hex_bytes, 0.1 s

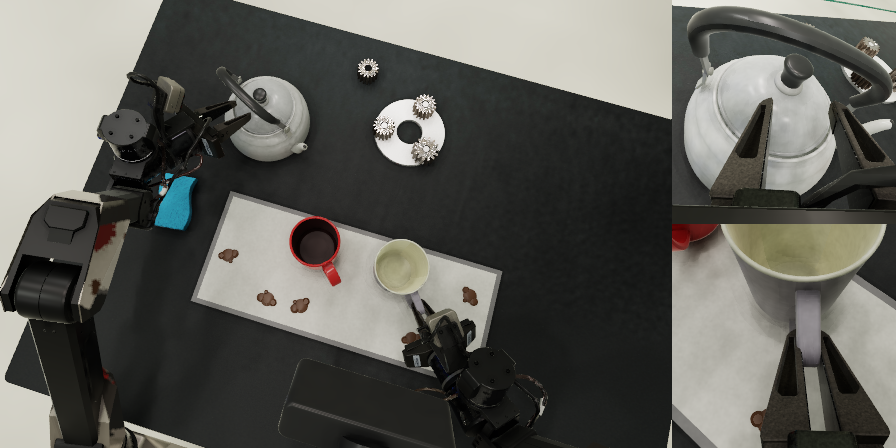R 138 733 5, -31 58 76, 92 0 38, 12. L -172 681 338, 74 23 63, 67 -35 -66, 40. Camera 810, 0 98 20, 100 0 0

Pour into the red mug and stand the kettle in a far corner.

800800800800800800FEE8157FF7E57E881D72499D
